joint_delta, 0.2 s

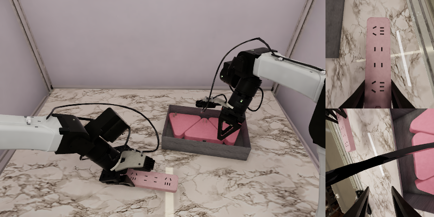R joints 24 116 107 -89 -26 -45, 297 -193 149, -30 35 -89, 85 -32 -41, 47. L joints -54 92 58 -29 16 44, 186 77 79, 5 -52 -85, -98 15 -15, 45. Camera -168 -8 632, 77 0 -64, 1 -100 1

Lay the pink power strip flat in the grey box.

R485516490464282559501 L476584635565465615455
